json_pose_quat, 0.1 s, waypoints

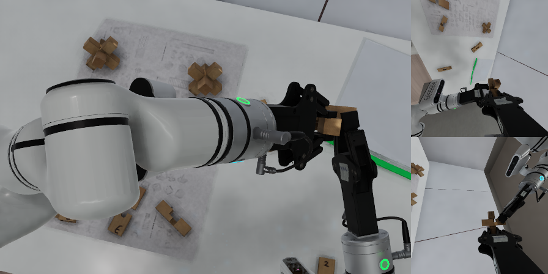R 398 -126 343, 85 39 35, -31 -16 94, 19. L 376 -97 371, 41 -57 -71, 90 13 42, 19. Camera 157 -17 949, 28 7 -96, 26 -97 0
{"right": {"position": [0.398, -0.126, 0.343], "rotation": [0.438, 0.309, 0.478, 0.696], "gripper": 0.019}, "left": {"position": [0.376, -0.097, 0.371], "rotation": [0.376, 0.659, 0.649, -0.058], "gripper": 0.019}}

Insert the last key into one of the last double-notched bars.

{"right": {"position": [0.392, -0.126, 0.331], "rotation": [0.439, 0.307, 0.478, 0.696], "gripper": 0.000}, "left": {"position": [0.375, -0.096, 0.370], "rotation": [0.374, 0.664, 0.645, -0.059], "gripper": 0.000}}
